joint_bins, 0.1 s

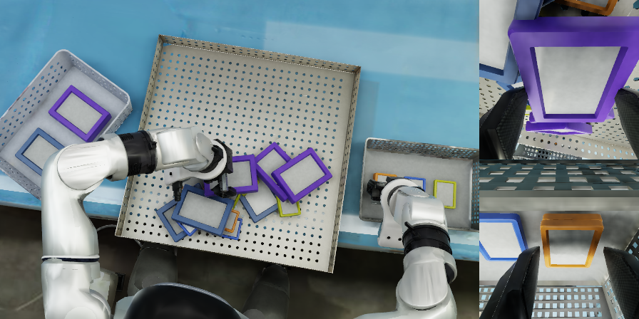R joints -86 -65 114 28 -68 -35 -6, 331 -268 24, 33 5 -94, -15 99 0, 50. L joints -95 40 -101 7 95 -42 19, 276 23 47, 1 -37 -93, 94 33 -13, 65. Camera 135 -35 966, 19 5 -98, 25 -97 0

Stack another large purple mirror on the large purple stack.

128 128 128 128 128 128 128 152 128 128 127 129 128 128 129 153
